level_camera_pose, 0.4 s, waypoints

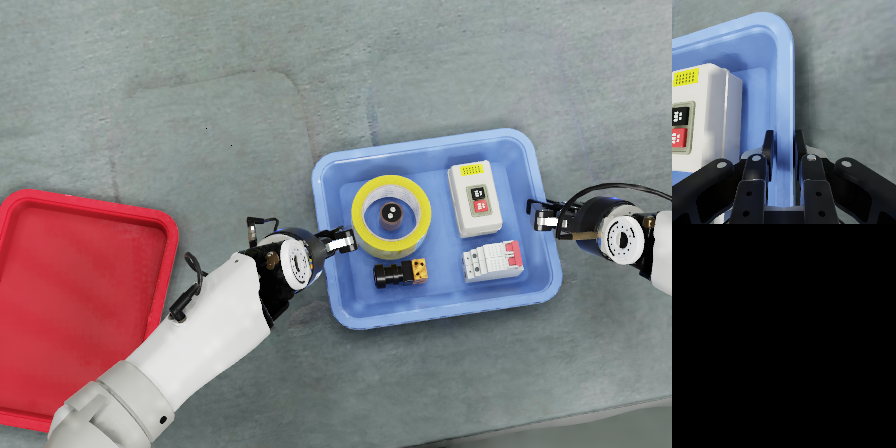R 286 1124 332, -40 81 44, 92 38 14, 20. L -15 1100 282, 29 86 42, -92 38 -14, 45. Camera 1159, 0 96 26, 100 0 0
R572781333460581544592538514020 L496775320529586542408538486045

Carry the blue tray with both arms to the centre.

R571781333460580544591538515000 L497782322529586542408538487046
